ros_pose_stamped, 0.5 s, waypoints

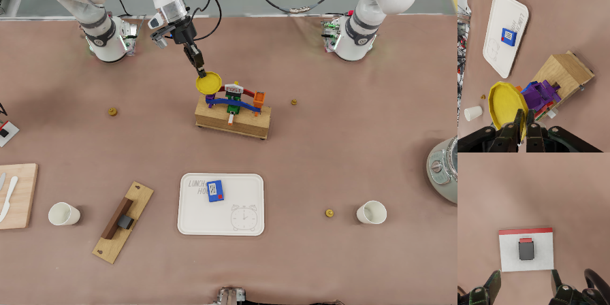R 413 -894 78, -1 0 -100, -81 58 0, 60. L 292 -88 248, 54 35 -77, -66 -39 -64, 5. Camera 852 20 1050, -33 -2 -94, -1 100 -2
right_pose: {position: {x: 0.4126, y: -0.8941, z: 0.0775}, orientation: {x: 0.457, y: -0.889, z: -0.001, w: 0.003}}
right_gripper: {position: 0.0597}
left_pose: {position: {x: 0.2924, y: -0.0883, z: 0.2482}, orientation: {x: -0.819, y: 0.461, z: -0.156, w: 0.303}}
left_gripper: {position: 0.0051}

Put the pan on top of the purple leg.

right_pose: {position: {x: 0.4127, y: -0.8941, z: 0.0775}, orientation: {x: 0.458, y: -0.889, z: -0.001, w: 0.003}}
right_gripper: {position: 0.0598}
left_pose: {position: {x: 0.2934, y: -0.0905, z: 0.2382}, orientation: {x: -0.820, y: 0.453, z: -0.157, w: 0.313}}
left_gripper: {position: 0.0003}
